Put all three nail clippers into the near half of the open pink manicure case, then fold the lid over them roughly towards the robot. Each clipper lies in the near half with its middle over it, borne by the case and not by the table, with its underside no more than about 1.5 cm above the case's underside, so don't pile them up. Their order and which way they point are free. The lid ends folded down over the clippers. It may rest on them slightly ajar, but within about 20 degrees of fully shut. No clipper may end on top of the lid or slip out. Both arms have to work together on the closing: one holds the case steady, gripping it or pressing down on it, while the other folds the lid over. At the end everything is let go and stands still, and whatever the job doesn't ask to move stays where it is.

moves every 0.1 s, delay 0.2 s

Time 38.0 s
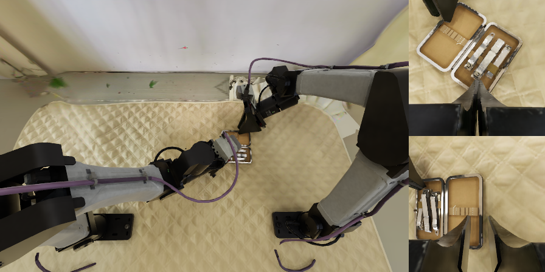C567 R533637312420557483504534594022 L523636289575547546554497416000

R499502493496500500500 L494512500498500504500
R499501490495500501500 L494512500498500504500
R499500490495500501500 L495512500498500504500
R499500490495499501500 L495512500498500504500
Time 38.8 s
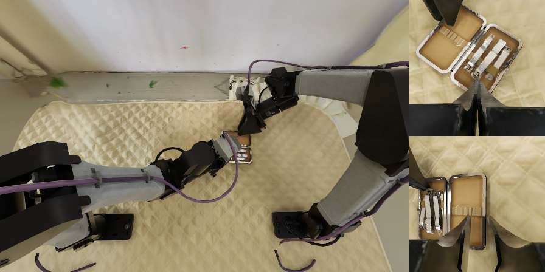C567 R533638311420557481503536593022 L523637289576546546553497416000

R499479490 L495511499498500504500
R499473488 L495511498498500504500
R499468485 L494510498498500504500
R499464481496500502500 L494510498498500504500
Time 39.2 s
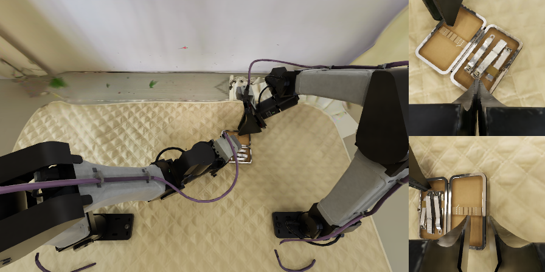C567 R533637311420557481503536593022 L524637289576546546553497416000

R498465476493500502500 L494510498498500504500
R498468473491500502500 L494510498498500504500
R498472468488500502500 L495509498498500504500
R498474464485500502500 L495508498498500503500
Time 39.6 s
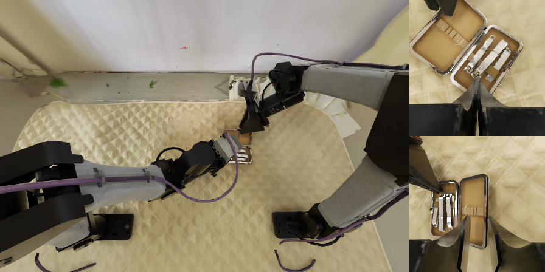C567 R533630309419556481502536593023 L524637289576546546553497415000

R498479460487500501500 L495508498498500503500
R499483456489500500500 L495507498498500503500
R499489454492500499500 L497493498500500500500
R499495455493500497500 L499479498502500497500
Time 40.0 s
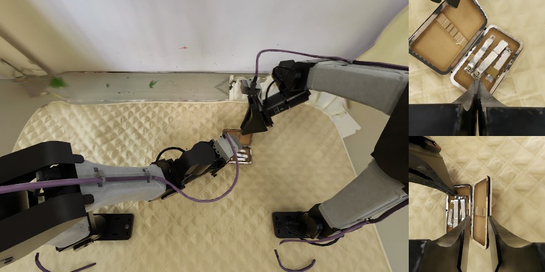C567 R532624305417552479501539592023 L524637289576546546553497415000

R499503460494500496500 L499466498503500494500
R499509466496499494500 L498454498505500491500
R500514473499499494500 L498450499506500489500
R501516481502499493500 L499449501507499487500
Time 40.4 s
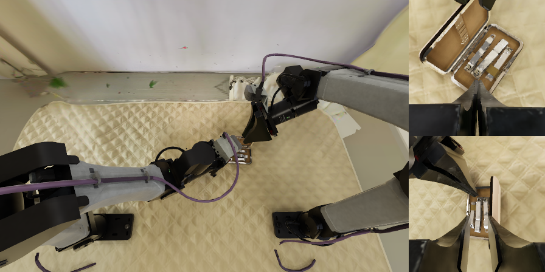C567 R532620295416549478501543590023 L522636288575549545553497415000

R502517488505499493500 L493450504508498485500
R502516494508500494500 L486447508509496484500
R503516497511500494500 L474445511510493483514
R503516499513500494500 L470439515511491481506
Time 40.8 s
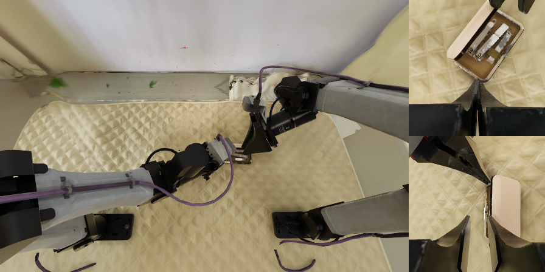C567 R531622287417549474502548587022 L514637286572553545554498416000

R503518500514500494500 L468439515512490480526
R503521500514500494500 L468441516512489480520
R503521501514500494500 L478444515512491481527
R503521504514500493500 L487446514512492482512
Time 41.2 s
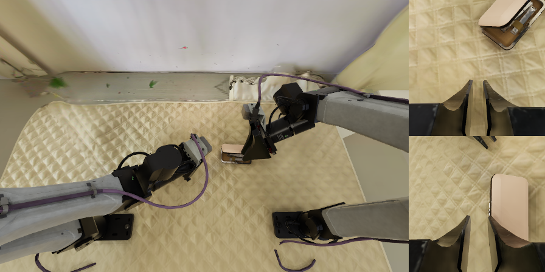C567 R531625283417550476502546589022 L498633286568551552562498421027

R503509509514500494500 L500449513512495483507
R503497512513500495500 L507453512511497484500
R510479512512501496500 L511455512511498484500
R516465510511501496500 L512455512511498484500
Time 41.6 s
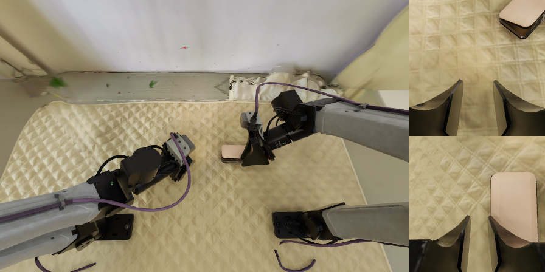C567 R531629281418553477502543590022 L492630286567549556565498424039

R524461506508500497518 L513454512511498483500
R532466499505500496518 L513454512511498483500
R526482491501499496511 L513456512511498484500
R516492487500497496500 L512462511510498486500
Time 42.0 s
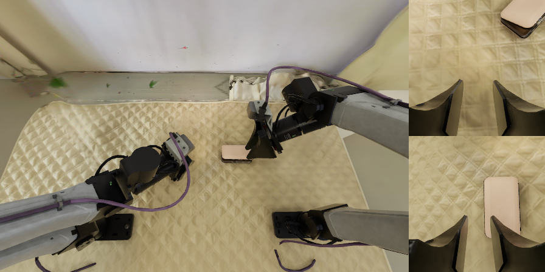C567 R536618287418554484504534594040 L492629287567547557566498425039

R508497488501496496500 L511469509508499488500
R506498493503497496500 L510476507506499490500
R505498497504498496500 L508481505505500492500
R505498498504499497500 L507485504504500493500
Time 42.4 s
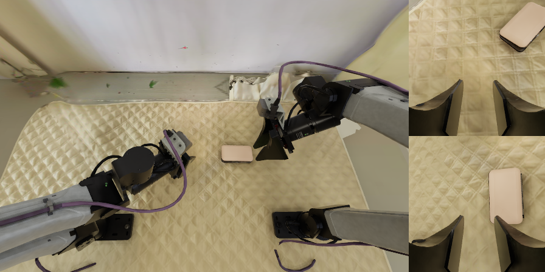C567 R539616284418554481503537593040 L493623288569540560566498425039

R504498499503499497500 L505489503503500495500
R503498499502500498500 L503493501501500497500
R502500500 L501498500
hold
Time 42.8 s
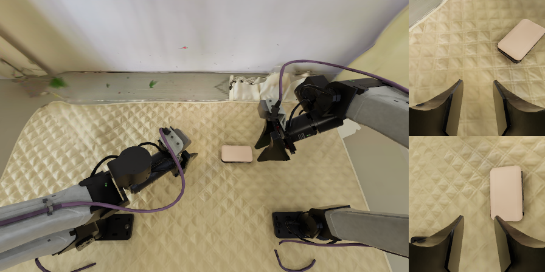C567 R540616284420557482503535594040 L495619290571533562567497425039

hold
hold
hold
hold
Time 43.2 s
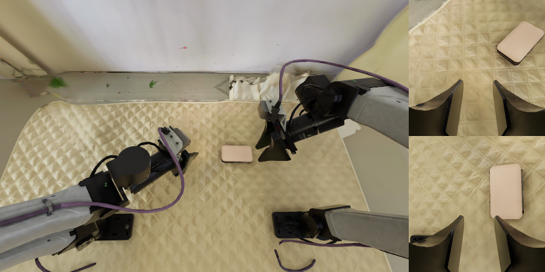C567 R540616284420558482503534594040 L495619290571533562567496426039

hold
hold
hold
hold
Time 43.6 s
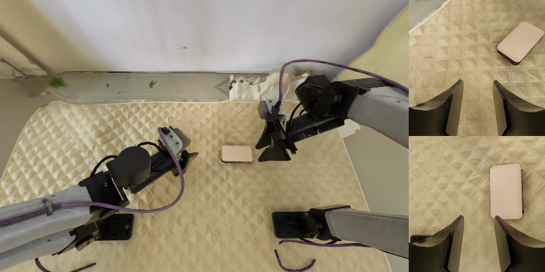C567 R540616284420558482503534594040 L495619290571533562567496426039

hold
hold
hold
hold
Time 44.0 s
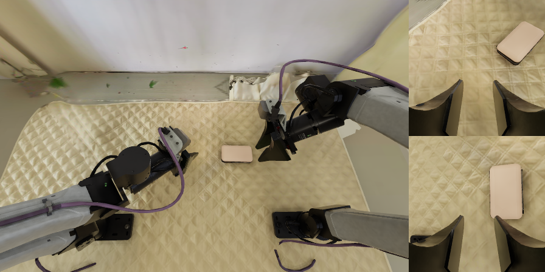C567 R540616284420558482503534594040 L495619290571533562567496426039

hold
hold
hold
hold
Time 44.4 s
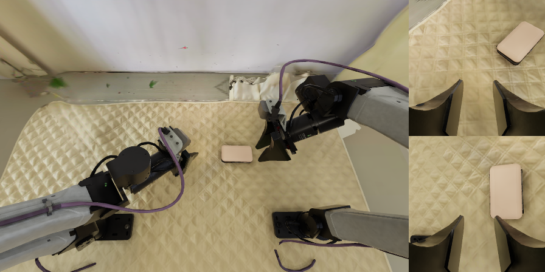C567 R540616284420558482503534594040 L495619290571533562567496426039

done
